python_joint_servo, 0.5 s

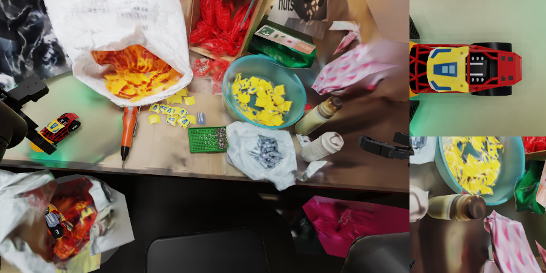R joints 33 -57 -61 -144 -141 65 -67, 347 -350 256, 67 3 -74, 5 -100 1, 108. L joints -44 65 -43 -71 -10 48 -79, 438 568 16, 0 0 -100, -67 -75 0, 71. Camera 146 199 704, 41 -18 -90, -8 -98 16
right.servo_j([0.578, -0.989, -1.062, -2.519, -2.453, 1.140, -1.174])
right.gripper.move(0.108)
left.servo_j([-0.760, 1.130, -0.744, -1.237, -0.171, 0.831, -1.386])
left.gripper.move(0.071)

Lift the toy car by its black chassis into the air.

left.servo_j([-0.750, 1.132, -0.736, -1.240, -0.163, 0.830, -1.377])
left.gripper.move(0.045)
